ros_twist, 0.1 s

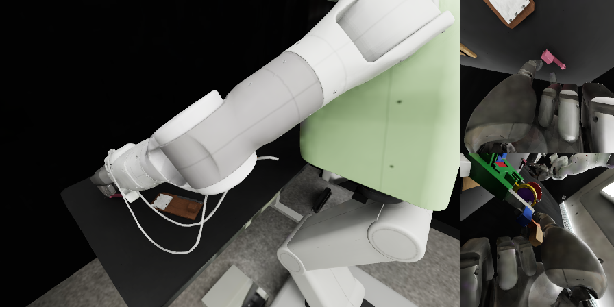R 482 -89 162, 18 95 -24, -98 19 1, 25, tips -45 -79 197, -43 -111 197, -24 -79 96, -4 -83 91, 16 -88 80. L 532 444 71, 23 -15 -96, 79 60 10, 30, tips -45 75 197, -44 113 197, -25 76 99, -5 79 94, 14 82 85. Camera -67 610 564, 53 -62 -57, -76 -65 0

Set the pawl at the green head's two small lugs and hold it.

right_twist: {linear: {x: -0.009, y: -0.035, z: -0.005}, angular: {x: 0.00, y: 0.00, z: 0.00}}
right_gripper: {position: 0.032}
right_thumb: {thumb_x: 0.000, thumb_y: 0.000, thumb_z: 0.000}
right_index: {index_x: 0.000, index_y: 0.000, index_z: 0.000}
right_middle: {middle_x: 0.000, middle_y: 0.000, middle_z: 0.000}
right_ring: {ring_x: 0.000, ring_y: 0.000, ring_z: 0.000}
right_little: {little_x: 0.000, little_y: 0.000, little_z: 0.000}
left_twist: {linear: {x: 0.000, y: 0.000, z: 0.000}, angular: {x: 0.00, y: 0.00, z: 0.00}}
left_gripper: {position: 0.032}
left_thumb: {thumb_x: 0.000, thumb_y: 0.000, thumb_z: 0.000}
left_index: {index_x: 0.000, index_y: 0.000, index_z: 0.000}
left_middle: {middle_x: 0.000, middle_y: 0.000, middle_z: 0.000}
left_ring: {ring_x: 0.000, ring_y: 0.000, ring_z: 0.000}
left_little: {little_x: 0.000, little_y: 0.000, little_z: 0.000}
